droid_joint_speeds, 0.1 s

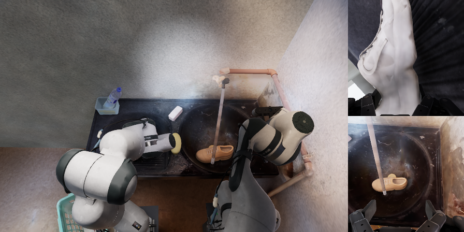R joints -36 -66 6 -159 19 112 -37, 296 -355 260, 38 0 -93, 0 -100 0, 89. L joints -36 -7 13 -160 60 116 -24, 331 304 14, 9 78 -62, -67 -41 -62, 67. Camera -132 36 1102, 55 -2 -84, -5 -100 -1

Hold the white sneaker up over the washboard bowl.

[0.00, 0.00, 0.00, 0.00, 0.00, 0.00, 0.00, 0.00, 0.00, 0.02, -0.01, 0.01, -0.01, -0.01, 0.01, 0.69]
